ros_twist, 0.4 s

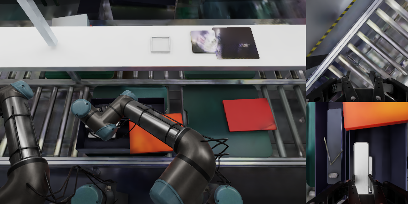R 364 294 153, 14 -1 -99, -99 0 -14, 34. L 350 680 266, 0 0 -100, 77 64 0, 54. Camera -6 0 1153, 45 2 -89, 1 -100 -2

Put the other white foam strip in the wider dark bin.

right_twist: {linear: {x: -0.001, y: 0.002, z: -0.001}, angular: {x: 0.00, y: 0.00, z: 0.00}}
right_gripper: {position: 0.000}
left_twist: {linear: {x: 0.000, y: 0.000, z: 0.000}, angular: {x: 0.00, y: 0.00, z: 0.00}}
left_gripper: {position: 0.054}
